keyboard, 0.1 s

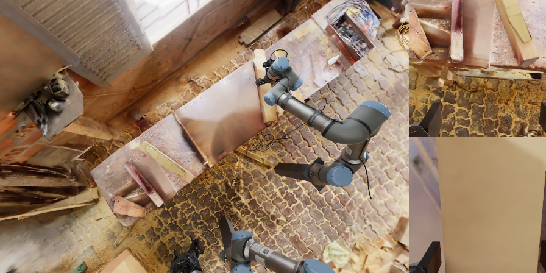R 408 1314 506, 0 100 0, 99 0 14, 88. L -94 945 -370, -32 87 37, 76 0 65, 87. Camera 1370, 0 99 12, 100 0 0

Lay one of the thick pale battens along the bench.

R> f2
